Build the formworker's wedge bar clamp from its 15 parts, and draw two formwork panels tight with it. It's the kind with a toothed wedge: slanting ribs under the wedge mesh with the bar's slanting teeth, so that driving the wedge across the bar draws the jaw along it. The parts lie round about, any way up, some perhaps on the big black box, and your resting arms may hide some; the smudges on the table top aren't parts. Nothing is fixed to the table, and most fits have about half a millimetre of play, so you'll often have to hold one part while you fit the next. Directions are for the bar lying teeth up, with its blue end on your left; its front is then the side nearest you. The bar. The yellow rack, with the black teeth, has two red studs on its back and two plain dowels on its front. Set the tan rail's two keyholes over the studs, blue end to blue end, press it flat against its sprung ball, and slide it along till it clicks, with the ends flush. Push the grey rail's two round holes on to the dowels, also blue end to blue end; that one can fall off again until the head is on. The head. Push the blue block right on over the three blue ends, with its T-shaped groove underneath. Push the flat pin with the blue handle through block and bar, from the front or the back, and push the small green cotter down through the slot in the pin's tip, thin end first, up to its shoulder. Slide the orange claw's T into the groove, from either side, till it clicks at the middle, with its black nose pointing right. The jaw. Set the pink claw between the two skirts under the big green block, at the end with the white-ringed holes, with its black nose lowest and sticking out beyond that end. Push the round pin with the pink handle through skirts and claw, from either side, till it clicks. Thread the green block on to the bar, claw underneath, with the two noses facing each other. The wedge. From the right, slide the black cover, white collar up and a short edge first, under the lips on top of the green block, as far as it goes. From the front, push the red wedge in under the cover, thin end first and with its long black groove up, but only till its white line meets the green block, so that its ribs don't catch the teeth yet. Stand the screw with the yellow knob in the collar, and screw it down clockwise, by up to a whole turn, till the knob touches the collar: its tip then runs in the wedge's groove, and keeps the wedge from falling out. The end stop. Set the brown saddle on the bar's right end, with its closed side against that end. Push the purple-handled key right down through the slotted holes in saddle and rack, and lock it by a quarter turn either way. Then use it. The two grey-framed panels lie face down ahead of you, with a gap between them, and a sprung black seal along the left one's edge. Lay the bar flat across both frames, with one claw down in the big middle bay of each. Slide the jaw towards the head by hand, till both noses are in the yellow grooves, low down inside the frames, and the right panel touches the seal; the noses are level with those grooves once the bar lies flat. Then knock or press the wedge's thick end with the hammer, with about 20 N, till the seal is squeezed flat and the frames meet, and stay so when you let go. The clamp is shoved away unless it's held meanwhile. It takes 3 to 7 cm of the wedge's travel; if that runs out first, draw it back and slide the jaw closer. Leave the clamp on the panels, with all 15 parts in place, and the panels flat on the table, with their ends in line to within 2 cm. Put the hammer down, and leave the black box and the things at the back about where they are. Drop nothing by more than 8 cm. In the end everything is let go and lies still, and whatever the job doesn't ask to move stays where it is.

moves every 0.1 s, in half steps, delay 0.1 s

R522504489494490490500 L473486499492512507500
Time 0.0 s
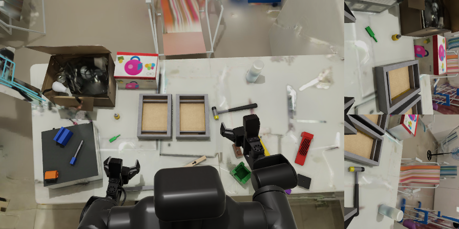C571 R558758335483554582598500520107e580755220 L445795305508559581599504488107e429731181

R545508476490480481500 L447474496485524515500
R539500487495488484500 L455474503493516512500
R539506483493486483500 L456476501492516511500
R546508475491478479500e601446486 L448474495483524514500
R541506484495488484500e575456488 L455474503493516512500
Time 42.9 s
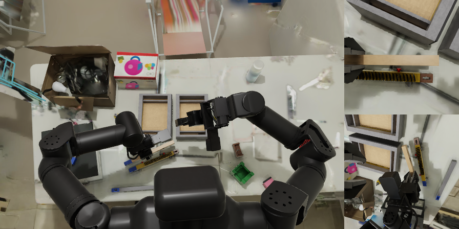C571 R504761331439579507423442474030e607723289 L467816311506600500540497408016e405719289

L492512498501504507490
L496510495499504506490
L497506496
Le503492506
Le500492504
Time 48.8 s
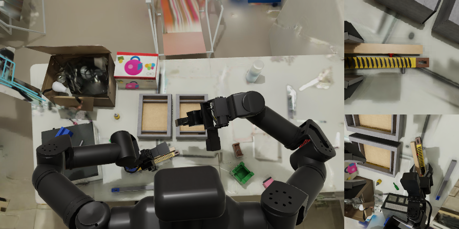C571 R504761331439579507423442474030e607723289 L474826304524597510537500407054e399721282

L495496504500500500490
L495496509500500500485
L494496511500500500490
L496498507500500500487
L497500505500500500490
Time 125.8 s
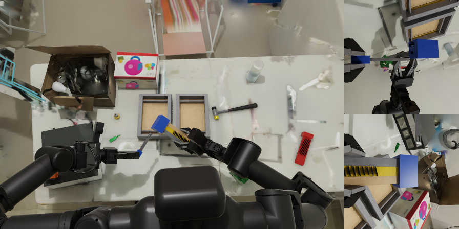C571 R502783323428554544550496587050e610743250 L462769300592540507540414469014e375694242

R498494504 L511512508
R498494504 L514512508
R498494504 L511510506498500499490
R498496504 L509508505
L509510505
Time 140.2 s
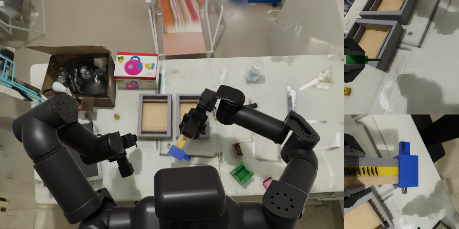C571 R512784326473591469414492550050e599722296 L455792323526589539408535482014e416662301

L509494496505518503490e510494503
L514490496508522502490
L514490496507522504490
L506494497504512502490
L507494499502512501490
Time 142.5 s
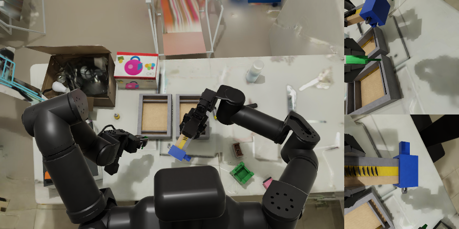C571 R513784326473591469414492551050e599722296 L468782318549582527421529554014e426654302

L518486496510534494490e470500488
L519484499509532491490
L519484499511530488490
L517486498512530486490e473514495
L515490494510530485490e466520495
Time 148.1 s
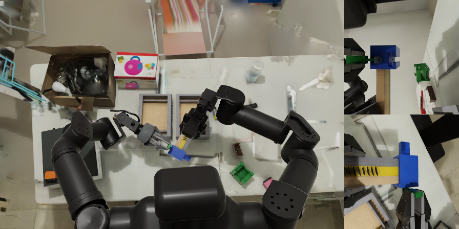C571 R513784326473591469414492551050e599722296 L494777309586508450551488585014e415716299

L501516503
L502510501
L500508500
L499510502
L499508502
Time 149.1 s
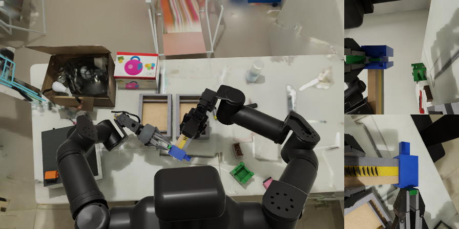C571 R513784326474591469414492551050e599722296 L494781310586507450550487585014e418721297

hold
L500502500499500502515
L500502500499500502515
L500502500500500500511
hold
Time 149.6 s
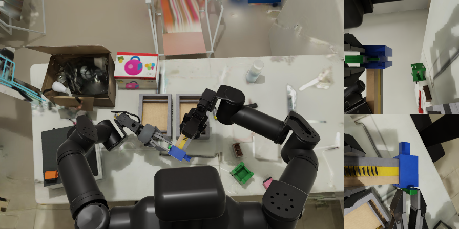C571 R513784326473591469414492551050e599722296 L494781310586508450550488585026e418721297

hold
hold
hold
L474494513
L449492527
L444476520496482507500
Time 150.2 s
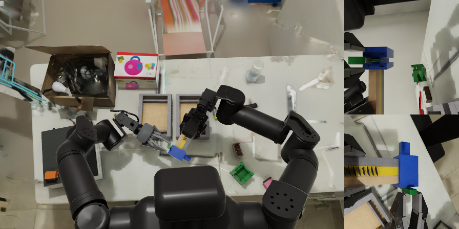C571 R513784326473591469414492551050e599722296 L490781312586507449551488585028e416719296

L450462500492468511500
L443450487490468510500
L449446486490466510500
L447446485490466510500
L445448484490466510500
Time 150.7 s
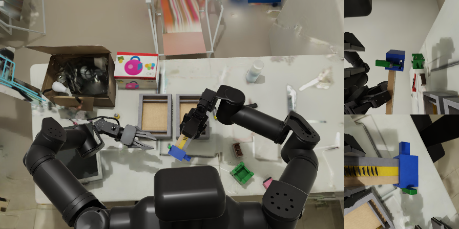C571 R513784326473591469414492551050e599722296 L477771311596513474526498596028e397703289

L443454483490466510500
L442458482492466511500
L463474489496478507500
L462476491495478504500
L444478486493472508500
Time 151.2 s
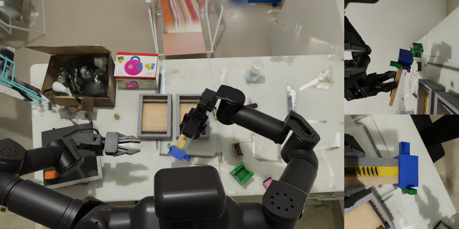C571 R513784326473591469414492551050e599722296 L464762308598521499499507600028e381688269

L455482487495478504500
L462480491496480503532e490464456
L470488493498486504532e500460488
L456492485496482507522
L455492487494480506506
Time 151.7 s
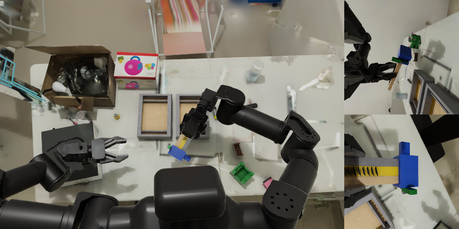C571 R513784326473591469414492551050e599722296 L454759305596525514483510598054e376682253

L443498478491478509500
L437498477491474509500
L440500476492478507500
L440500476492478507500
L435500478493474510500
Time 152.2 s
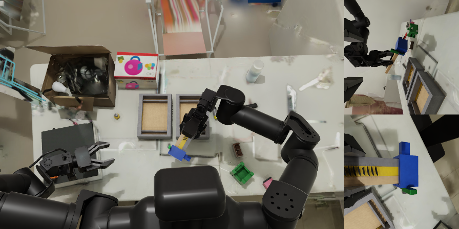C571 R513784326473591469414492551050e599722296 L438758301588533534460514591060e379667256

L442502477493476510500
L442502477492476507500
L435502478492474507500
L441504479492478507500
L439506478493476508500
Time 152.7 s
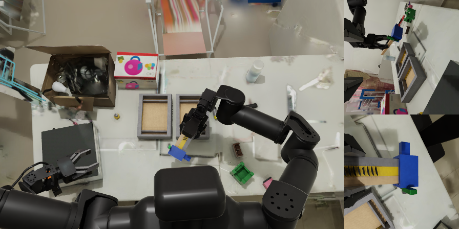C571 R513784326473591469414492551050e599722296 L424758296578540549442516580060e381661255

L433506477493474510500
L439508478491476509500
L438510480493476508500e498490478
L435512478493474508500e496494473
L445512479493476508500
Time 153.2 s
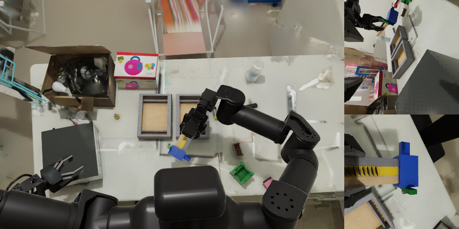C571 R513784326473591469414492551050e599722296 L406760291561550562423515563060e381658253

L445516479492474507500
L438520480491470509500
L456516481493478505500
L458522482493478505500e496502477
L447532480491470509500e494504474
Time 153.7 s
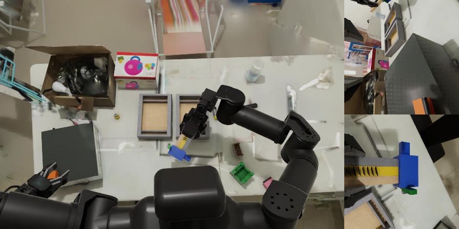C571 R513784326473591469414492551050e599722296 L392764287542558570411513543060e381658250

L464522487494478506500
L469528486494478506500
L454542484493468510500
L474530486493480505500
L480528487494482503500
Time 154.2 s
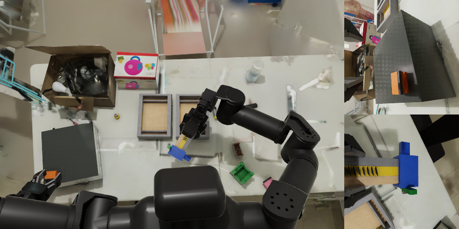C571 R513784326473591469414492551050e599722296 L380772284520564574402507520060e379661247

L470534488494476506500
L475536487493478505500
L489520492495488502500
L491516495497490501500
L488520493496488503500
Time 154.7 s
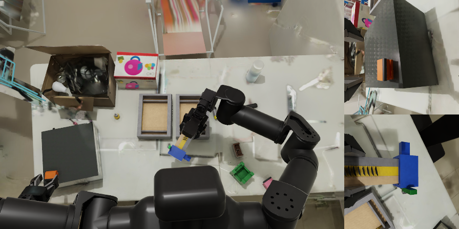C571 R513784326473591469414492551050e599722296 L374778281505568573400503504060e378663246

L489520494496490503500
L493514496497492501500
L493512496499492502500
L494512494499492502500
L496512495497494501500
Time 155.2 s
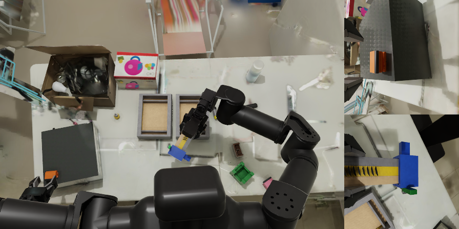C571 R513784326473591469414492551050e599722296 L371781280498570572400500496060e378665245

L493512496497494501500
L495510497497494501500
L499506497
hold
hold
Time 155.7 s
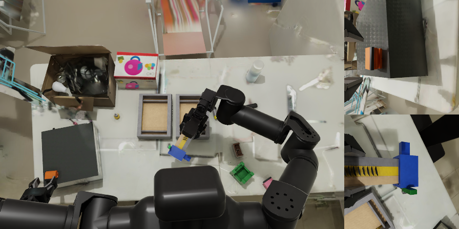C571 R513784326473591469414492551050e599722296 L369783280494571570400499492060e377667245

hold
L501520514
L500540530
L500540538
L498532538
L497516523503500499460
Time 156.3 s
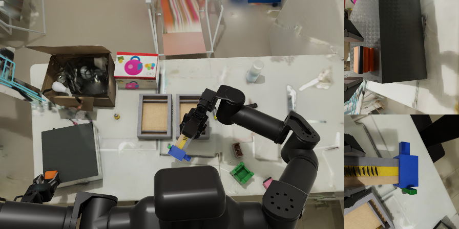C571 R513784326473591469414492551050e599722296 L369790285494571570400499492060e376671244

L500504509503500499460
L500502500502500501460
L500500500500500500460
L500500500500500500460
L500500500500500500460
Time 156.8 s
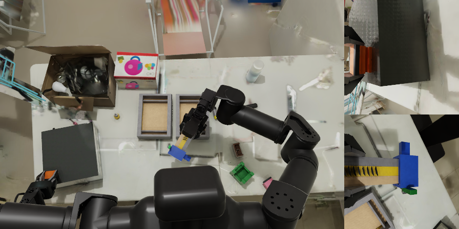C571 R513784326473591469414492551050e599722296 L369792287494571571400500492044e376673244

L500456500
L500410500
L497436501
L501482498
L504500497
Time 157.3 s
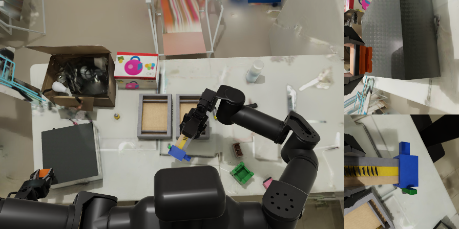C571 R513784326473591469414492551050e599722296 L369780287494571571400499492044e379662247

hold
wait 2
R499498497494514503490
R498496495485528506490
R499498493483534507490
R499498493482534508490
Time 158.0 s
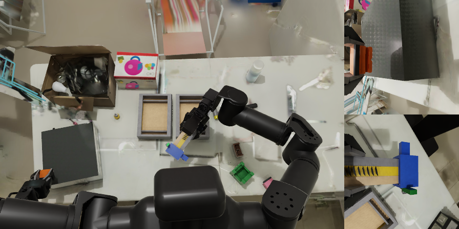C571 R512783325467589467422494562050e601723294 L369780287494571570400500491044e379662246

R499498493483530507490 L516484520506498489490
R501498494484528505490 L533468540511494476490
R499498493488522505490 L530466541511494479490
R501498494488522505490 L532466542511496479490
R499498493485524506490 L537462545513494475490
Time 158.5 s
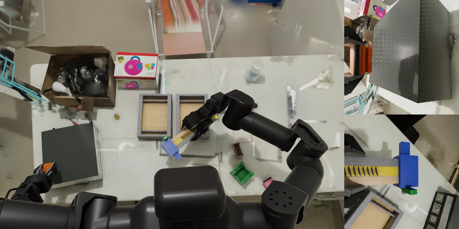C571 R512782324454582466440499580050e605725289 L374775293501566575402514488044e380659246

R500498496488520505490 L532466542511496479490
R500498496488522505490 L534468541510496478490
R498498495487526507490 L538464548512494474490
R501500494488522505490 L538468543511496479490
R501500494488520505490 L539472542511496479490
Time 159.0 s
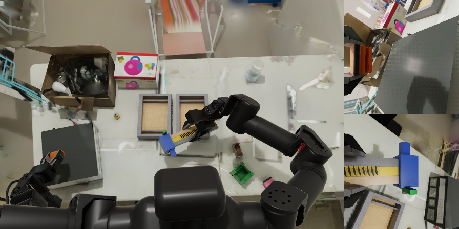C571 R512781324443576468457506590050e607726286 L382767303509558581407534486044e381655243

R498496495488524505490 L547474544512496474490
R501498494488522505490 L545476543511498476490
R499498493488520505490 L548480542511498476490
R501498494486524504490 L554480543510498473490
R501498494488522505490 L553484540509500475490
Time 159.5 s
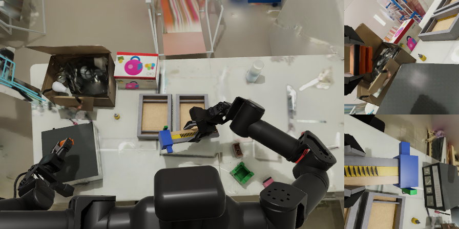C571 R512780323433570474478515596050e610728280 L394761314518547586418555487044e381656240

R501498494488520505490 L555486541508500477490
R499498493488522505490 L559488541507500474490
R498498495488522505490e502518471 L562488541510500473490
R501498494487520507490e502520471 L563492539509500475490
R497496494487522507490 L566494538507500474490e487546511
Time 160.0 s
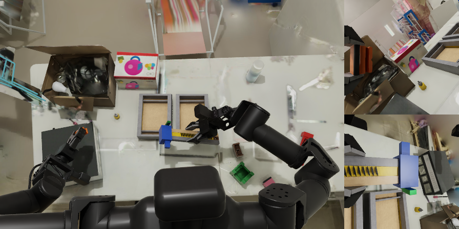C571 R512780322426564481497525597050e612731275 L408758324526536590432573491044e378664239

R497498494488522505490 L566494538508502473490e489548512
R497496494487522507490 L568496535508502473490
R497496494487522507490 L566498534505502473490
R497496494487522507490 L562498532504502475490
R498496492487522507490 L562496532507504474490
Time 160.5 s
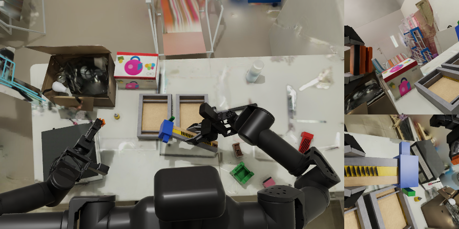C571 R512779322420559491516535592050e613735268 L425757332534524591451587496044e375678240

R498496492487522507490 L565498531505504473490
R497496494487522507490 L560496528504504475490
R497496494487522507490 L562496524505504473490
R497496494485524506490 L566498525505504473490
R497498494487522507490 L563500523504506475490
